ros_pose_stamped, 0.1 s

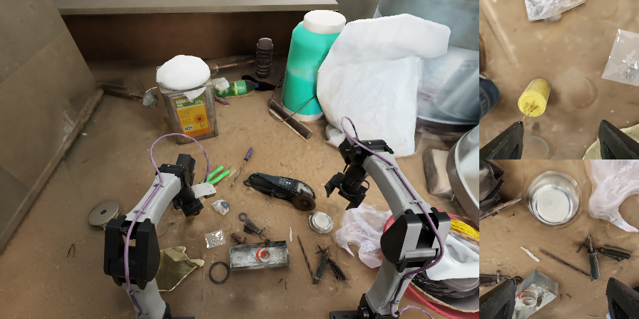R 340 -282 201, -8 8 -99, -71 -70 0, 65. L 369 236 136, 10 -9 -99, -88 -48 -4, 53. Camera -61 72 916, 64 -2 -77, -3 -100 -1
right_pose: {position: {x: 0.3396, y: -0.2821, z: 0.2011}, orientation: {x: -0.921, y: 0.386, z: 0.053, w: 0.023}}
right_gripper: {position: 0.0654}
left_pose: {position: {x: 0.3692, y: 0.2360, z: 0.1363}, orientation: {x: 0.858, y: -0.510, z: 0.067, w: 0.014}}
left_gripper: {position: 0.0531}

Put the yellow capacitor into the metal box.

right_pose: {position: {x: 0.3396, y: -0.2821, z: 0.2013}, orientation: {x: -0.920, y: 0.387, z: 0.053, w: 0.023}}
right_gripper: {position: 0.0645}
left_pose: {position: {x: 0.3792, y: 0.2488, z: 0.1330}, orientation: {x: 0.823, y: -0.565, z: 0.051, w: 0.033}}
left_gripper: {position: 0.0530}
